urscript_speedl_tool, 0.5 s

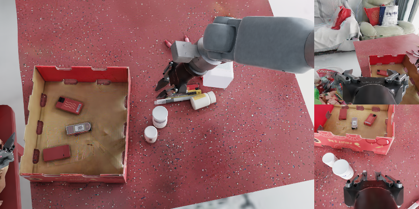R 3 1010 423, -50 86 -7, -14 0 99, 24. L -353 799 247, 8 57 82, 100 -1 -9, 101. Camera 1035, 0 93 36, 100 0 0

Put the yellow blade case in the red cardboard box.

speedl(in_tool([-0.033, -0.014, -0.004, 0.00, 0.00, 0.01]), a=5) # right
rq_move(198) # right
speedl(in_tool([0.000, 0.000, 0.000, 0.00, 0.00, 0.00]), a=5) # left
rq_move(0) # left
